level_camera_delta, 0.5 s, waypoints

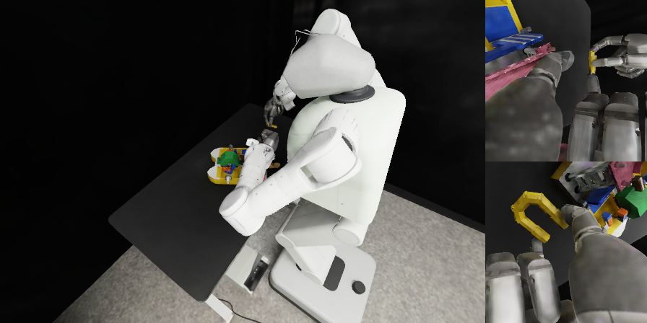R 157 774 995, 1 90 -44, 11 -43 -89, 43, tips -50 -71 199, -49 -127 200, -24 -79 96, -4 -83 91, 16 -88 80. L 104 731 837, -33 25 91, 86 -32 40, 29, tips -44 76 197, -44 113 197, -25 76 100, -5 79 94, 14 83 85. Camera 935, 0 74 67, 100 0 0

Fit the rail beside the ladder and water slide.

R435449449475529503486t500501500r500500500l500500500 L503481519517471475501r500500500
